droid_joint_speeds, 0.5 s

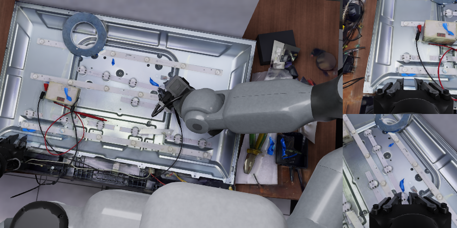R joints 30 69 -96 113 109 -19 36, 391 88 131, 32 39 -87, 85 -52 8, 19. L joints 153 -41 -77 -124 -63 24 -4, 180 461 113, 48 1 -88, 3 -100 1, 25. Camera 108 13 1361, 17 3 -99, 17 -99 0

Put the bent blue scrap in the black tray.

[-0.02, 0.04, 0.03, -0.04, 0.03, 0.01, 0.02, 0.78, 0.00, 0.00, 0.00, 0.00, 0.00, 0.00, 0.00, 0.72]
